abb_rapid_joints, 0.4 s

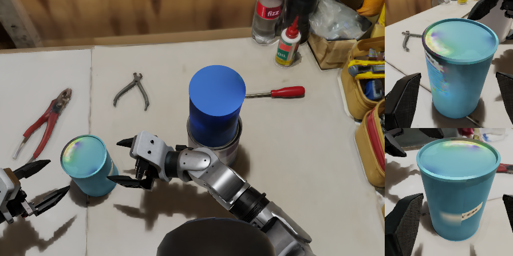R joints -54 -1 37 26 20 19 34, 301 170 120, 18 95 -27, 98 -19 -2, 65. L joints -10 56 16 38 -39 -9 -84, 271 284 125, 63 -74 -25, -76 -65 1, 64. Camera 7 24 864, 44 0 -90, 0 -100 -1
T_ROB_R: MoveAbsJ [-54.1,-0.8,36.5,26.2,20.2,19.0,33.8], vmax, fine, tool0;
T_ROB_R: g_MoveTo 65.0;
T_ROB_L: MoveAbsJ [-9.5,56.1,16.2,37.7,-38.8,-9.4,-83.7], vmax, fine, tool0;
T_ROB_L: g_MoveTo 64.2;

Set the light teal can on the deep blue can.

T_ROB_R: MoveAbsJ [-55.3,3.8,37.1,40.3,18.1,8.8,34.9], vmax, fine, tool0;
T_ROB_R: g_MoveTo 64.0;
T_ROB_L: MoveAbsJ [-13.1,54.4,7.7,44.1,-40.0,-16.3,-81.7], vmax, fine, tool0;
T_ROB_L: g_MoveTo 63.6;
